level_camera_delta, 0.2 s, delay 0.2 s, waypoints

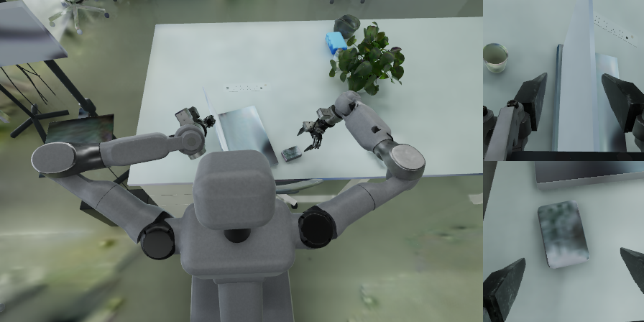R 288 1095 663, -45 89 -8, -28 -6 96, 88. L -151 896 651, 3 67 74, 89 -36 29, 52. Camera 1192, 0 89 46, 100 0 0

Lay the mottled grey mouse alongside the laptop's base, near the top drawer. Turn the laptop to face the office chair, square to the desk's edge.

R495509500497493497500 L516501505495495498499
